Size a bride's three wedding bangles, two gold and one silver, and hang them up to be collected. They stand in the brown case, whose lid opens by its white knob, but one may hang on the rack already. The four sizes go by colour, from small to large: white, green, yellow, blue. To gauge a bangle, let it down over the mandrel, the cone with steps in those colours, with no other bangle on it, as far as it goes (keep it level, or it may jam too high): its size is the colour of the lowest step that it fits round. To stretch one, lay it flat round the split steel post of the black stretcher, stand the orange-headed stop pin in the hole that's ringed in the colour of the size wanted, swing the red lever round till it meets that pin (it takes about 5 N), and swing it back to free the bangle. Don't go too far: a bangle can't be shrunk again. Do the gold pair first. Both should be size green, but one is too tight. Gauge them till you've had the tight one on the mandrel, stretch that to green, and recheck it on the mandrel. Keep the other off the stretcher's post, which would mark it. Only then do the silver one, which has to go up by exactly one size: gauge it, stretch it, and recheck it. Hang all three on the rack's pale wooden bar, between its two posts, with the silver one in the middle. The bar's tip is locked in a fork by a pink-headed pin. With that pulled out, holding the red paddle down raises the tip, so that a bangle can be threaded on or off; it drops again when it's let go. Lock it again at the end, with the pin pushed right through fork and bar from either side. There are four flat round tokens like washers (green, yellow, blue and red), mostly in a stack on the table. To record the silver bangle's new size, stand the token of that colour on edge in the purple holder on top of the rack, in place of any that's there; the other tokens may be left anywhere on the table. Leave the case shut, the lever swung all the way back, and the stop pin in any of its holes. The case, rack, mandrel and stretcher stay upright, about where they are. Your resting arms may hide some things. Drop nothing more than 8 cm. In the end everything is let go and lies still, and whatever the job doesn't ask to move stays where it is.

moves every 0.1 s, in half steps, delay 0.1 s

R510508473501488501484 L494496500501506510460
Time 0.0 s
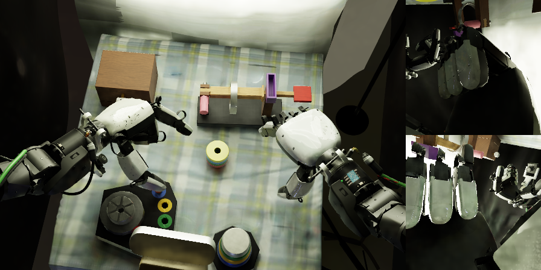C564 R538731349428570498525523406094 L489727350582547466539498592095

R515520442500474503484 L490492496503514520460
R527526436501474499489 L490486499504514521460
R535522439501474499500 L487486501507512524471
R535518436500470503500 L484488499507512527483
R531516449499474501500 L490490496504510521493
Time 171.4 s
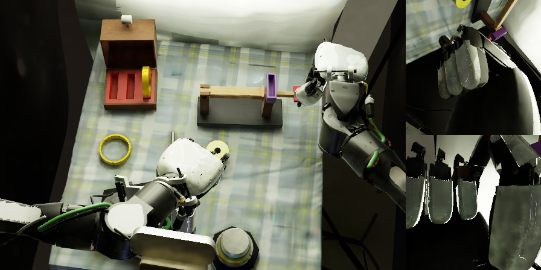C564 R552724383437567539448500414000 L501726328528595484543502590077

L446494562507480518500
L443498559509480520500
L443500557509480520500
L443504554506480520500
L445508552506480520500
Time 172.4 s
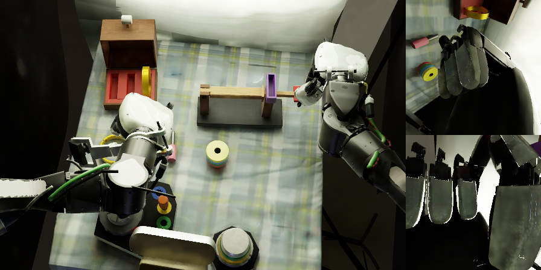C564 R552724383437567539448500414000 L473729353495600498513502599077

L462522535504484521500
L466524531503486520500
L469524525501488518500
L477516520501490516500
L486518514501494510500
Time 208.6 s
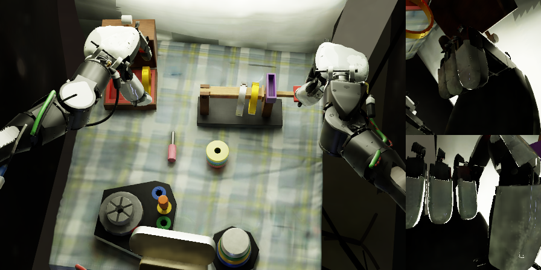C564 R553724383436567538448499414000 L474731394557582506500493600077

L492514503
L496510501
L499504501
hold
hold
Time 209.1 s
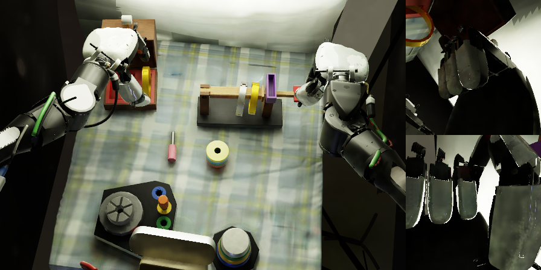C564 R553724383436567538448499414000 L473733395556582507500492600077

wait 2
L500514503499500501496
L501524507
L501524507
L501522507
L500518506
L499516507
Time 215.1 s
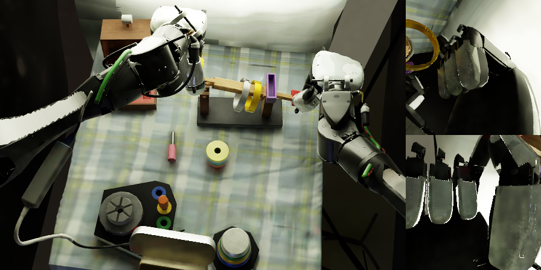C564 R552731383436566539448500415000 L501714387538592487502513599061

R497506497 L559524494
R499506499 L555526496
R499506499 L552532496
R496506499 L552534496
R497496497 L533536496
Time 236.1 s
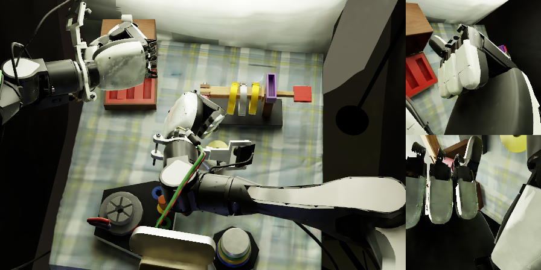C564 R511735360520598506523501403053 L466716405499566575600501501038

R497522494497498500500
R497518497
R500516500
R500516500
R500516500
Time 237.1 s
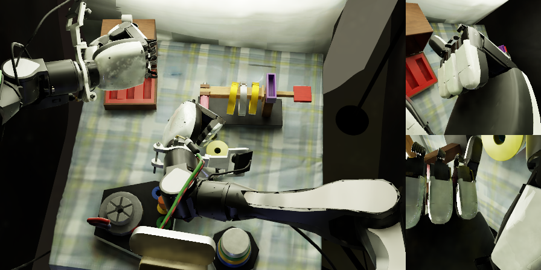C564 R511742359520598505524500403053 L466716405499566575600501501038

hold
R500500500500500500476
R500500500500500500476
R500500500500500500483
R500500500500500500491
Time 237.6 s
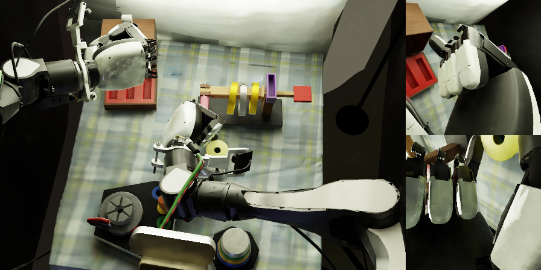C564 R511742359520598505524500403043 L466716405499566575600501501038

R500500500500500500491
R500500500500500500491
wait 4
R500472500
R500446500
R506446500499502518490
R514454503497504534490
R530464501494504537490
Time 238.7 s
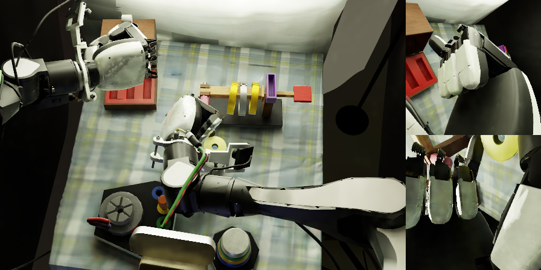C564 R509736358512599503524500403043 L466716405499566575600501501038

R534464506494506537490
R534462514497506537490
R533460521497506537490
R535462527497506537490
R538464532499508538500
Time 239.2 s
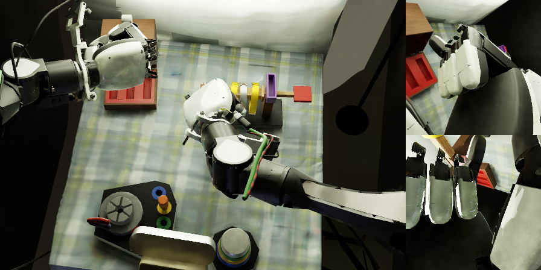C564 R514729360480598497521502402033 L466716405499566575600501501038

R544464538499508538500
R550464541499508538500
R500500500500500500500
R500500500500500500500
R477496494497494511500
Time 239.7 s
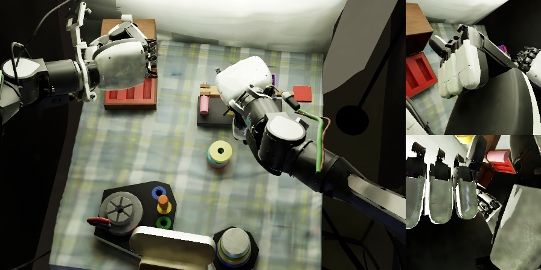C564 R520723366459591498515505401031 L466716405499566575600501501038

R493494501499498507500
R510498504
R507498501
R504498501
hold
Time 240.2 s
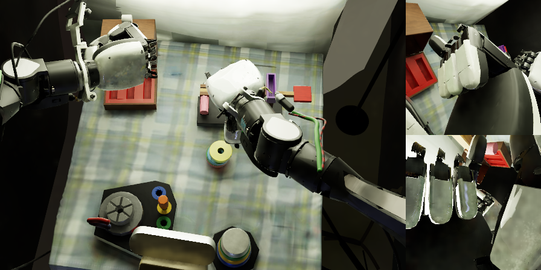C564 R517723365456590495518504402031 L466716405499566575600501501038

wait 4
R500502492506494486529
R500506486510490473529
R491508480508488469521
R482510479508486469512
R479514479508486469508
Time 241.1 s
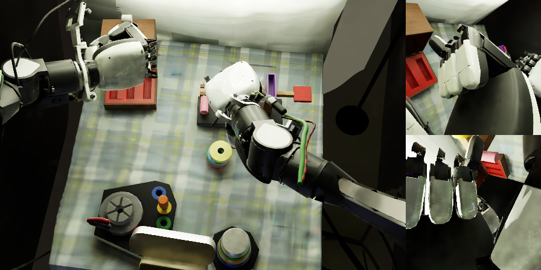C564 R520723364473596500523507403049 L466716405499566575600501501038

R479518479507486467506
R477520480506488466506
R476522482506488466505
R475526486506488469505
R475528489506488469505
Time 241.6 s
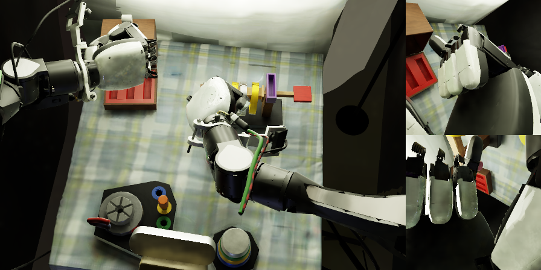C564 R518727361503600506533505406052 L466716405499566575600501501038

R479530493503492477500
R483528494501496490500
R492522497501498493500
R494518497500498494500
R496518499500498494500
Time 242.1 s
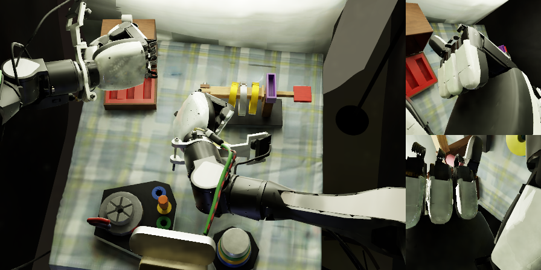C564 R515732360517598509538502408052 L466716405499566575600501501039

R493518499
R493516499500498497500
R496510499
R496506499
R496502499
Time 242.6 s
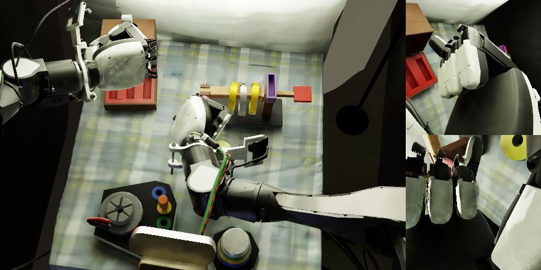C564 R515735360519598510539501408052 L466716405499566575600501501039

R496502499
R496502499
hold
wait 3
R496512496
R492520494499498499500
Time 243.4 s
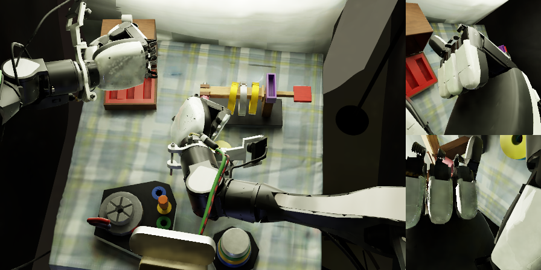C564 R514735360519598510539502408052 L466716405499566575600501501039

R492520492
R494518494
R496516499
R500516500
R500516500
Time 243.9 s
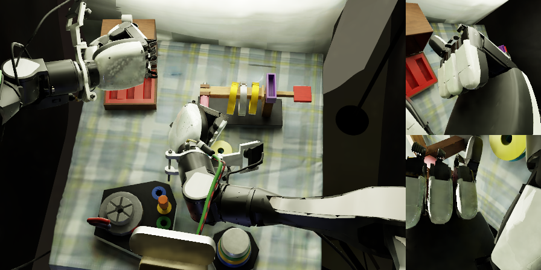C564 R513739359520598510540501408052 L466716405499566575600501501039

R499516499
R497514500
R497508500
hold
hold
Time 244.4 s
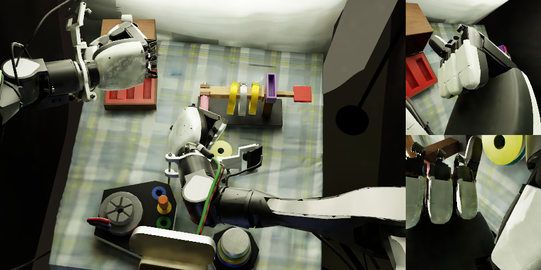C564 R513742359520597509540501408052 L466716405499566575600501501039

hold
R500500500499498501476
R500500500499498501476
R501500501500500500484
R503498500500502500491
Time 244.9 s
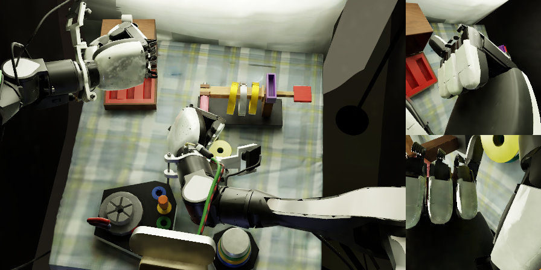C564 R512742359519598509541500409044 L466716405499566575600501501039

R501500499500500500491
R500500500500500500491
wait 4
R501472501
R501446501
R511442506496502518490
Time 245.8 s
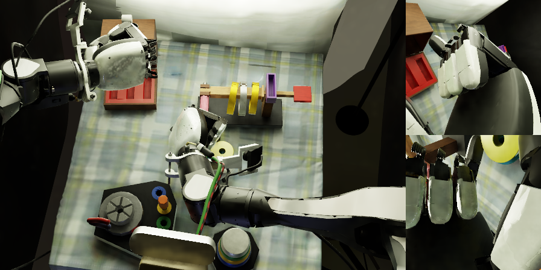C564 R513741358520598507540499408043 L466716405499566575600501501039

R517448511494504534490
R531456514492508537490
R537458517492508537490
R533458518493508538490
R530460518494508537490
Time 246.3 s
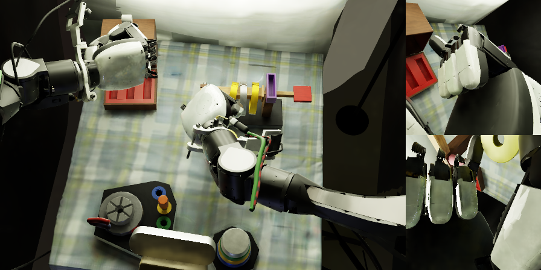C564 R516730360492600500537503407043 L466716405499566575600501501039

R530464524494510537490
R531466528494510537490
R537468537494512537490
R540470540494512537490
R542472540496512538490
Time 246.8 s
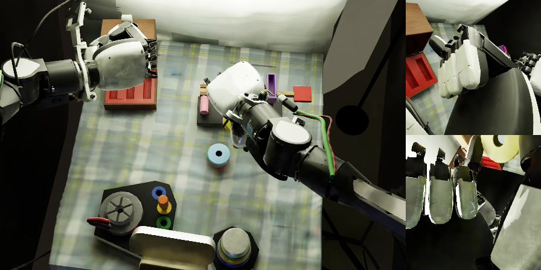C564 R520723365460591495529507405043 L466716405499566575600501501039

R541472538496512538490
R544474538497512537490
R541474538497512537490
R540478534496512535490
R537478531497512537490
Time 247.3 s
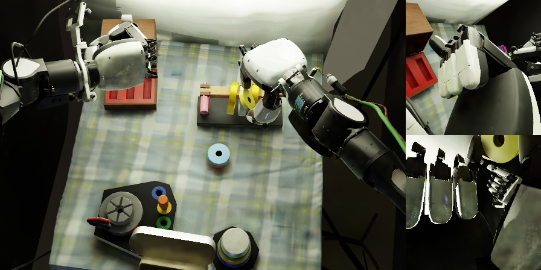C564 R527715373430572496517511402043 L466716405499566575600501501039

R537482528497510537490
R535484527497510537490
R534486525497510537490
R531490523496510535490
R531494523496508535490
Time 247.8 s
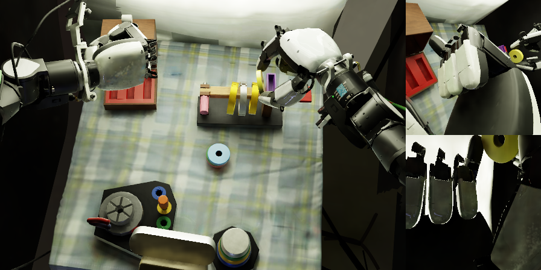C564 R533710379410544500505511401043 L466716405499566575600501501039

R528496523496508535490
R518502516497504520490
R507514507499502507490
R500518503
R496520501499500504490
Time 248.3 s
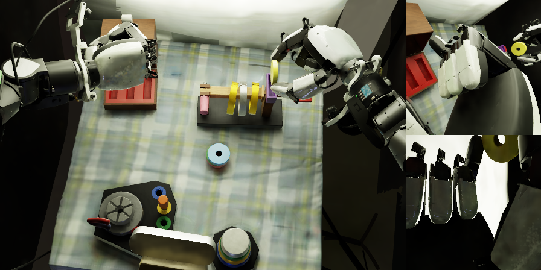C564 R538710382403525504498509400043 L466716405499566575600501501039

R499518501
R500518503499500504490
R500518503
R500518503
R499510501
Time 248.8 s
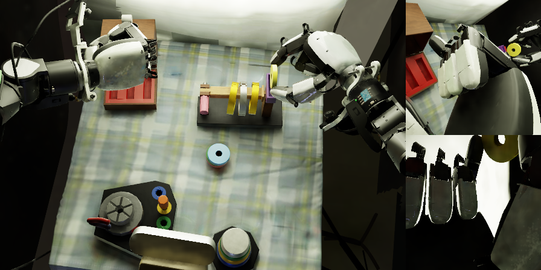C564 R538714383403522504497508400043 L466716405499566575600501501039

R497504500
hold
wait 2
R499504501500500503490
R499506504
R500508503
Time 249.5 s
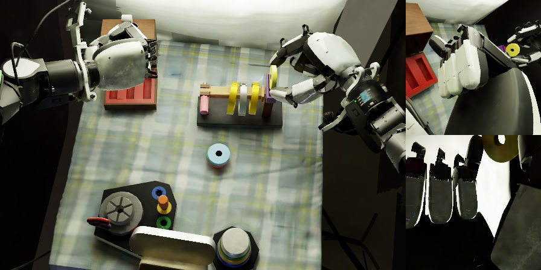C564 R538715383402521504497508400043 L466716405499566575600501501039

R499506501
R500506500
R500508500
R501510501
R501510501
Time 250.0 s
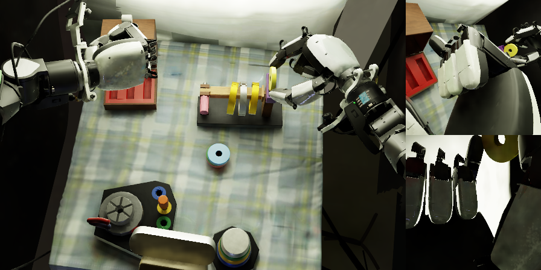C564 R538716383402521504497508400043 L466716405499566575600501501039

R500512500
R500512500
R500508500
R499502501
hold
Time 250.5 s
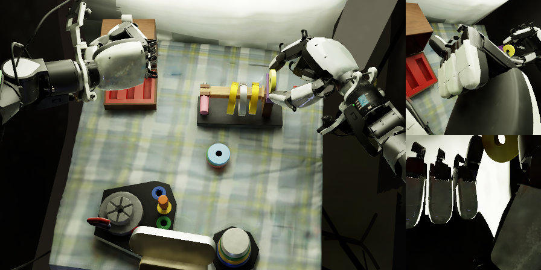C564 R538719383402521504497508400043 L466716405499566575600501501039

hold
R500500500500498500519 L499510524
R500500500500498500519 L500518548497502500500
R501500501500500500512 L500524557
R500500500500500500508 L503524554
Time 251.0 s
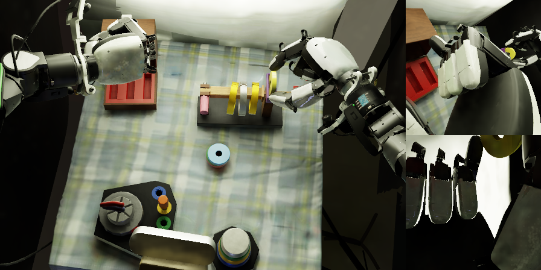C564 R539719383402521504498508400049 L465717410499567575600501500039

R499480499500500500506 L509516531
R499458499501500501505 L508510511
R513444490501500501505 L508504500
R527444484501502501505 L507502499
R534460486501504499505 L503502500
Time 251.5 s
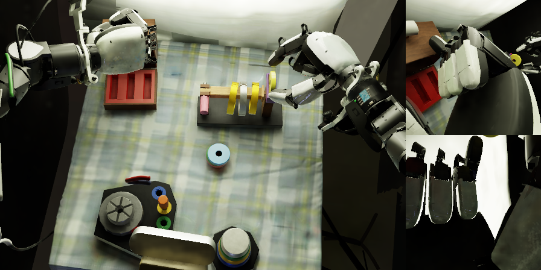C564 R538713382402521503499507400051 L465720415499566575600501500039

R533470484501502499505
R528478483
R524482484
R521484487
R517486489
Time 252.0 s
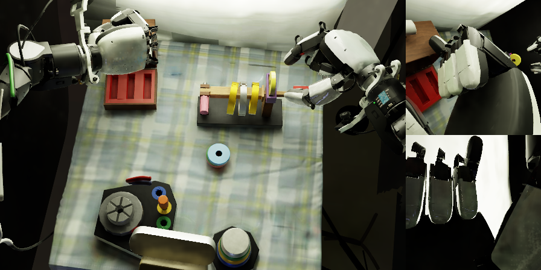C564 R544707379402521504498507400052 L466720415500566575600501500039

R516488490
R514490492
R514488492
R513488490
R510492493
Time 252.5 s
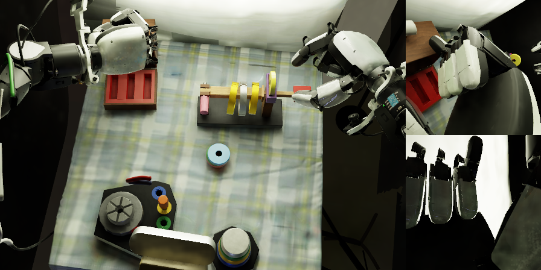C564 R547705377402521504498507400052 L466720415500566575600501500039

R506496497
hold
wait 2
L501502510
L500502520
L501502524
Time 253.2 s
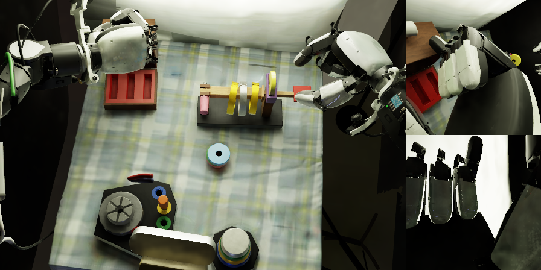C564 R548704376402521504498508400052 L465720416500567574600501500039

L503502520
L504500518
L504500516
L503498517
L504498516
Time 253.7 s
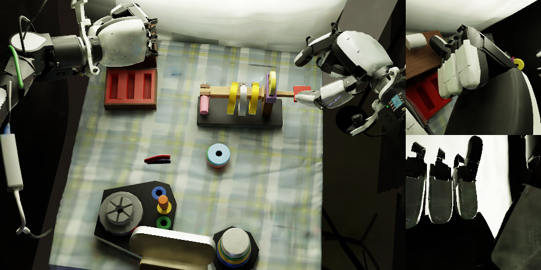C564 R548704376402521504498508400052 L465721420499567574600501500039

L503498511
L504498504
L504498501
hold
hold
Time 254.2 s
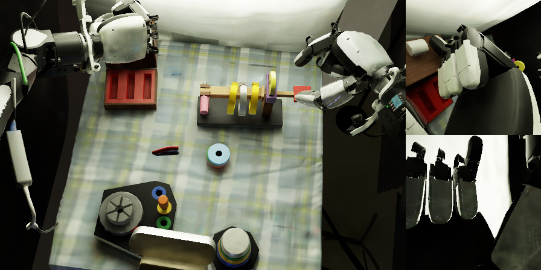C564 R548704376402521504498508400052 L466721422499567574600501500039

L501498501501500499460
L500498500501500499460
L500500500501500499475
L499500501500500500486
L499500501500500500486
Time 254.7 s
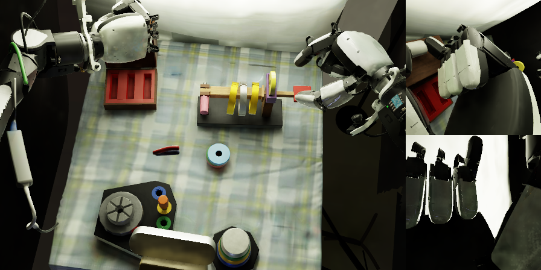C564 R548704376402521504498508400052 L466721422500566575600501500019

L500500500500500500486
hold
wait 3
L499492479494500500490
L499484459489498500490
L500482443484500499490
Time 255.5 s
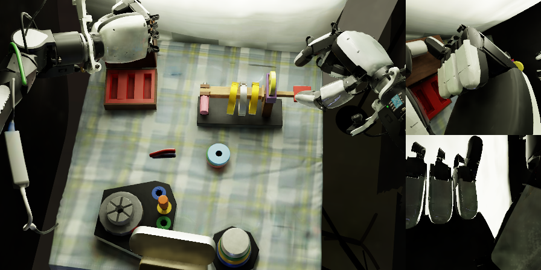C564 R548704376402521504498508400052 L466720420499568573600501501018

L499484439484502499490
L497490438484502499490
L499496436484502499490
L499506439483502500490
L499512439483502500490
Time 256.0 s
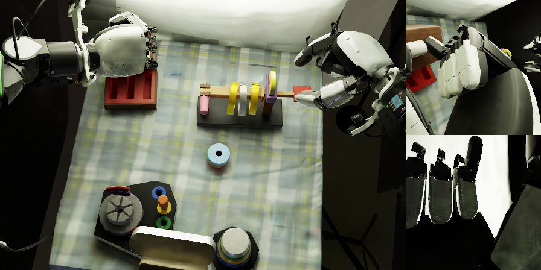C564 R548704376402521504498508400052 L466718407500577564600500501018

L497518441484502501490
L497524441484502501490
L497530443484500501490
L497536446483500503490
L497542452483502503490
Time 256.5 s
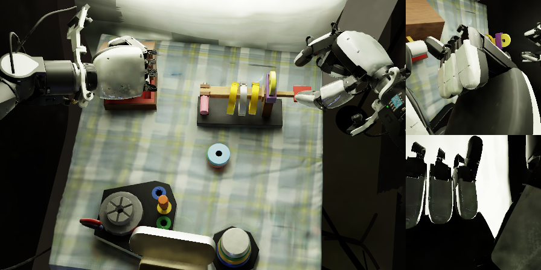C564 R548704376402521504498508400052 L466722394501585552600499501018

L497542458484502501490
L496530473490500501490
L497530480492500503490
L499530482492500503490
L499532482492502503490
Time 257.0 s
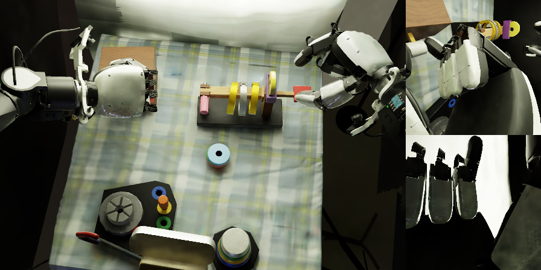C564 R548704376402521504498508400052 L466729386501590543600499500018

L499522487
L499520490496500501490
L499520493496500501490
L499520493494500503490
L499518493496500501490
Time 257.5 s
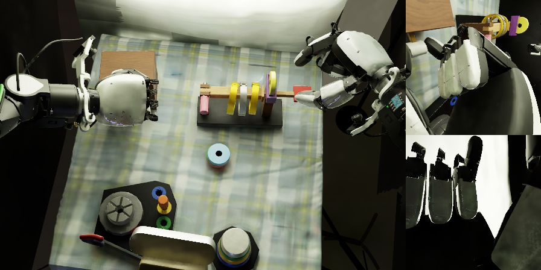C564 R548704376402521504498508400052 L466734383501592538600499500018

L499518493496500501490
L497518494
L499516496496500501490
L497510497
L497510497
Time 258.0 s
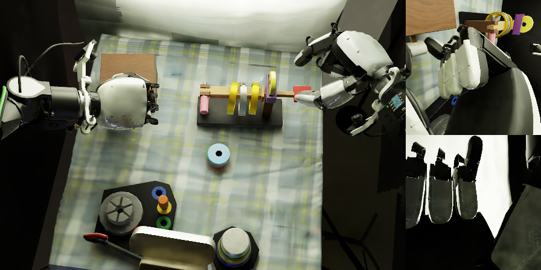C564 R548704376402521504498508400052 L466737382501593536600499500018

L499510496
L499510496
L499510496
L497510497
L499510496
L499508496
L500508497
L499508499
L497508497
L500508497
L500508497
L499508499
L499508499
L500508497
L499508499499500501526
L500508497499500501526
L500508497499500501518
L504490501503502497512
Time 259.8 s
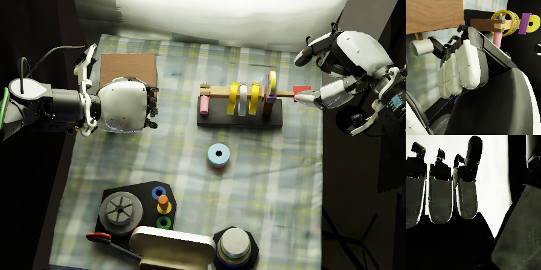C564 R548704376402521504498508400052 L465740381498594534600502500028

L503486506501500496508
L501490504500500497506
L500494503501500499505
L499496501
hold
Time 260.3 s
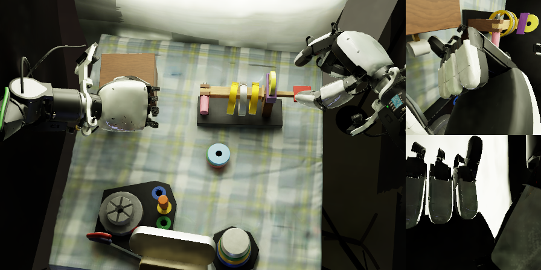C564 R548704376402521504498508400052 L466739382500594535600500500034

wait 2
L499474484
L501448467501500499500
L503416452
L499400442504498496500
L497430466507498496500
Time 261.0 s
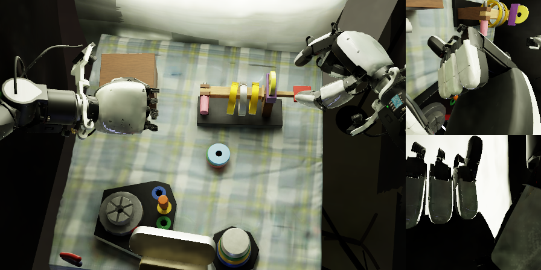C564 R548704376402521504498508400052 L467729375500594534600500500034

L496468487
L493496499
hold
hold
hold
